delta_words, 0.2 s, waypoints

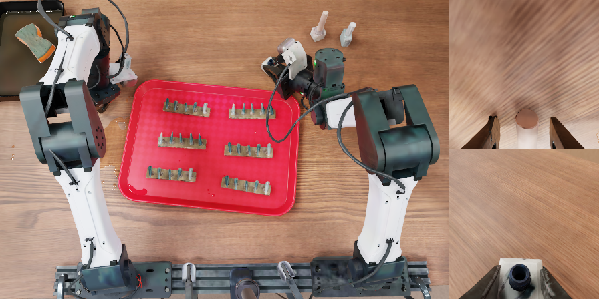R 115 863 480, -63 41 66, 73 0 69, 27. L -313 876 384, -26 94 -22, 65 0 -76, 37. Camera 891, 0 96 29, 100 0 0

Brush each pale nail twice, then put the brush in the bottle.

R right 0 close 27 L right 0 tipaway 0 close 4
